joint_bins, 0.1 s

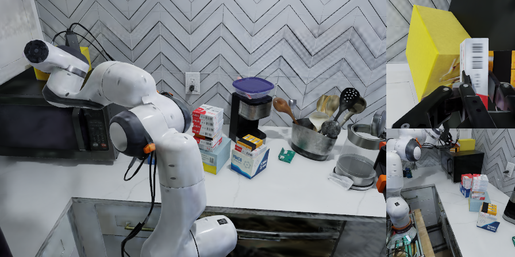R joints 21 15 25 -80 -58 139 -38, 657 478 431, 88 14 -46, -42 -23 -88, 24. Camera -502 21 835, 86 -5 -51, -5 -100 1

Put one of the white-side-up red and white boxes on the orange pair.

128 126 128 125 126 129 130 187
